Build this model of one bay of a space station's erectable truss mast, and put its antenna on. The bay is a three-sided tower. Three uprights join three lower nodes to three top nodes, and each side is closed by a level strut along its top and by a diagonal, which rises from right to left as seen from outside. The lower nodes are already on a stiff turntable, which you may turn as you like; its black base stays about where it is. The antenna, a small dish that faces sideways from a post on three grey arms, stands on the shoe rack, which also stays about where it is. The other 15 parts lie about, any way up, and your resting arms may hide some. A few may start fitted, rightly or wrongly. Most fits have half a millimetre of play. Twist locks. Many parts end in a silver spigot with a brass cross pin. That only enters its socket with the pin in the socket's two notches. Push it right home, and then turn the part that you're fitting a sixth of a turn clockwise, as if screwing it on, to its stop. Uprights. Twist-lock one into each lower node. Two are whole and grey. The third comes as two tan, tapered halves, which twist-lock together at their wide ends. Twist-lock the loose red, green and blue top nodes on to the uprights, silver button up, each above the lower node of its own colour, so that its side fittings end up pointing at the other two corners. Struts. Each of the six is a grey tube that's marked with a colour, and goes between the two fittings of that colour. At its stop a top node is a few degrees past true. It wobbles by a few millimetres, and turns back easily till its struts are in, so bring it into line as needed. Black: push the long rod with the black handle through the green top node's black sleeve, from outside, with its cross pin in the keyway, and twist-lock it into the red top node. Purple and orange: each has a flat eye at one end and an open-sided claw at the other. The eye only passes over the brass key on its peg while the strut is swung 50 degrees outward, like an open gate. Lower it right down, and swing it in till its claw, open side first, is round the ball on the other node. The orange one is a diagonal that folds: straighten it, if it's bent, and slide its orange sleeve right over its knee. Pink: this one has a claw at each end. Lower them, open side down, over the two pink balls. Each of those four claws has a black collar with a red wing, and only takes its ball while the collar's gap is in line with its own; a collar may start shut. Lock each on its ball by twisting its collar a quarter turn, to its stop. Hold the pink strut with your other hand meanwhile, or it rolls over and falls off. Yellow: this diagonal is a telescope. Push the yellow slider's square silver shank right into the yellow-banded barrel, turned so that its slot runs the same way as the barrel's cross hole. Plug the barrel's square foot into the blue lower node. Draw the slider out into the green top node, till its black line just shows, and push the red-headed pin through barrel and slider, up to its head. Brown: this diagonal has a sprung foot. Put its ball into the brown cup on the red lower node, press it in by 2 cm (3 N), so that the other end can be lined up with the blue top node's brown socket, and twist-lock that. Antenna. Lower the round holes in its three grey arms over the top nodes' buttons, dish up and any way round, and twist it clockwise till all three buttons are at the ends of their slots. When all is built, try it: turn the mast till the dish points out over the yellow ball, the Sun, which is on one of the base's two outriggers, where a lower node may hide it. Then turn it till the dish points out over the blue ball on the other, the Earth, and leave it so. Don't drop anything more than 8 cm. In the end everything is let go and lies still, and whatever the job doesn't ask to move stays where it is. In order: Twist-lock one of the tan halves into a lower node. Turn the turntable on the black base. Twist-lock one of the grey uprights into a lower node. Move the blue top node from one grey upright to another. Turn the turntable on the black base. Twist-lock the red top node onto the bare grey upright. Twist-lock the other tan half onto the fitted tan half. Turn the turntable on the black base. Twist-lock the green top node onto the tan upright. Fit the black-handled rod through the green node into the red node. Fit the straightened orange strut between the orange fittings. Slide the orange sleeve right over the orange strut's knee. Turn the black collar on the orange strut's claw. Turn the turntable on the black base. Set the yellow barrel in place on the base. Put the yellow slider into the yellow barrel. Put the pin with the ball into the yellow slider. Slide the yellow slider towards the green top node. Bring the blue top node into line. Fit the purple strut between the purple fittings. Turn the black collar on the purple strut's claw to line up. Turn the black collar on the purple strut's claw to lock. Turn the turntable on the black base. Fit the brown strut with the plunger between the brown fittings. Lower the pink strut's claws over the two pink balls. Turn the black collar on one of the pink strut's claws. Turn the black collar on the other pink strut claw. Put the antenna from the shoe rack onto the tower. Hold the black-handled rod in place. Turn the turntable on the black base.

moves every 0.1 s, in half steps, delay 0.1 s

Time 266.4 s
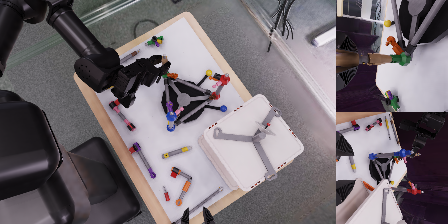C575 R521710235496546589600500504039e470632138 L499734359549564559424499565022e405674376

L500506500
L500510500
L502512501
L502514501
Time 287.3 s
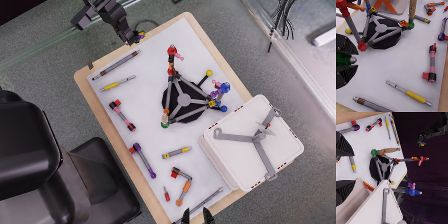C575 R521710235496546589600500504039e470632138 L468725371539584462432554550017e374657379

L494458449472478505490
L499464449475478504490
L502468451475476504490
L506472448472476505490
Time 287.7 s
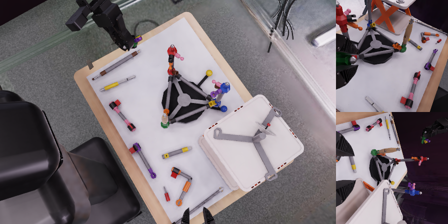C575 R521710235496546589600500504039e470632138 L469715361544577453424560526017e366656377

L508478449472478505490
L510484449472478505490
L514484450472476505490
L516488451472478505490
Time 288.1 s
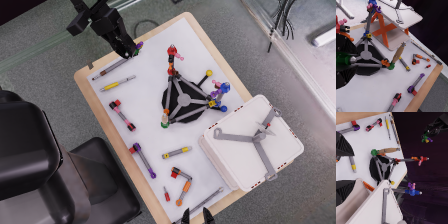C575 R521710235496546589600500504039e470632138 L472709351551567447420560499017e360655375

L517490450472478505490
L518494451472476505490
L521496450472476505490
L521500450472478505490
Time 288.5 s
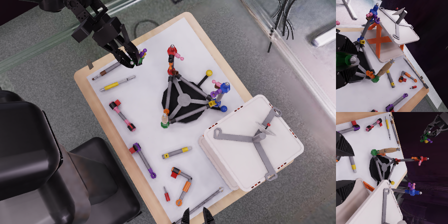C575 R521710235496546589600500504039e470632138 L477706342560557444421556473017e357656374

L524500449472478505490
L526502450472478505490
L526502448472478505490
L526504448472478505490
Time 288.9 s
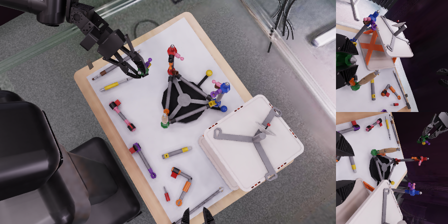C575 R521710235496546589600500504039e470632138 L483705333569547445427546449017e358656374

L526504448472480505490
L526506448471480507490
L528506449471478507490
L529506448474478506490
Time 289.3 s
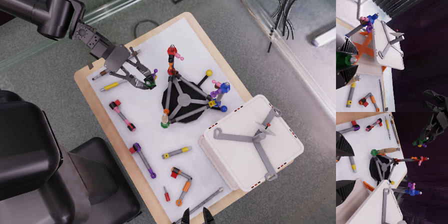C575 R521710235496546589600500504039e470632138 L490705323577538449437531429017e362658376

L530508446474478506490
L526508448475482504490e537536507
L522508457477486503490e530538503
L518506467480486503490
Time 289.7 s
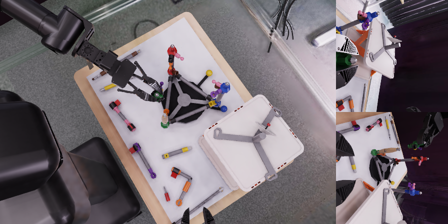C575 R521710235496546589600500504039e470632138 L496705314584531455449515415017e370662378

L509504480489494503490
L506502481492496502490
L511502485492492502490
L507502479492494502490
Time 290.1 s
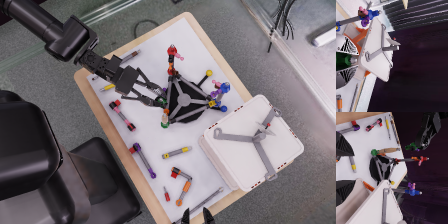C575 R521710235496546589600500504039e470632138 L499705310586529458455507411017e374666378

L506502485493496501490
L505504487493496501490
L507506488494494503490
L507506488494496503490
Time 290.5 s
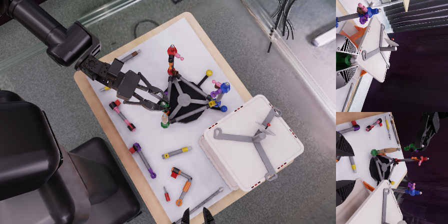C575 R521710235496546589600500504039e470632138 L501705308588527461459503409017e377668378

L505502487495496502490
L501502494
L498504495
L499504497
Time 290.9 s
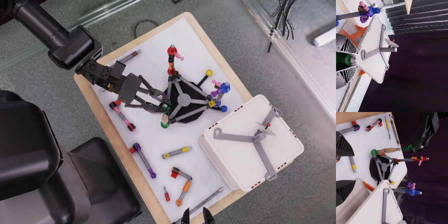C575 R521710235496546589600500504039e470632138 L502705306589527462461500408017e379670378

hold
hold
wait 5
L499504497
L497508494501498498490
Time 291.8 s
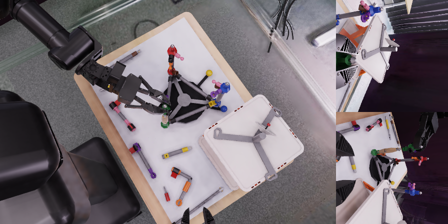C575 R521710235496546589600500504039e470632138 L502706306589527462461499408017e379670378

L497508494
L497506494
hold
hold
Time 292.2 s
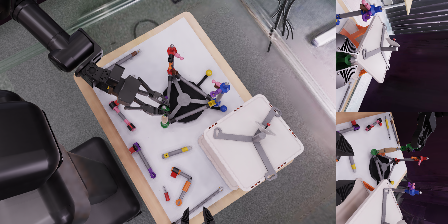C575 R521710235496546589600500504039e470632138 L501707305589526463462500408017e379671378

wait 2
L497502501498498499490
L496504500500496500490
L496508500
L497506498
L498506499
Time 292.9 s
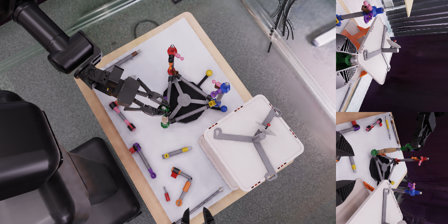C575 R521710235496546589600500504039e470632138 L501708305590526465464500407017e379672378

L500508500
L503510499
L503514499
L502514501
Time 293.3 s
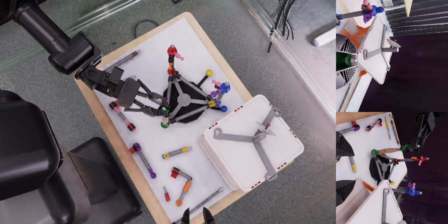C575 R521710235496546589600500504039e470632138 L501708305590525465463500407017e379672378

L499520502
L498524503
L496524503
L500512500
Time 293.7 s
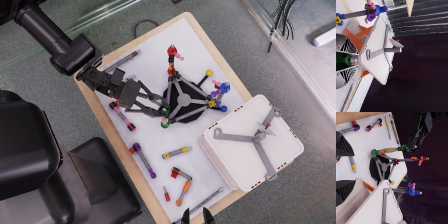C575 R521710235496546589600500504039e470632138 L501711305590526465464500407017e380673377

L500514500
L500512500
L500506500
hold
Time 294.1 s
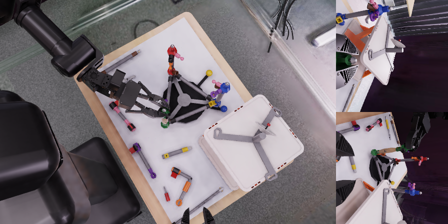C575 R521710235496546589600500504039e470632138 L501713305590526465464500407017e380674377

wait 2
L498500499498516499490
L497498496498530499490
L499500502500532500490
L499500502500532500490
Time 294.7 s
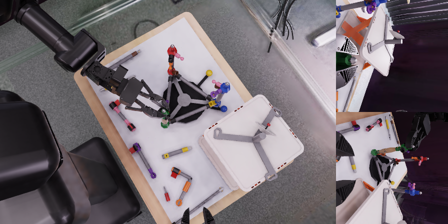C575 R521710235496546589600500504039e470632138 L501713304584526452450500413017e380673377

L499500502500534500490
L499500502502534501490
L500500500500534500490
L500500500500534500490
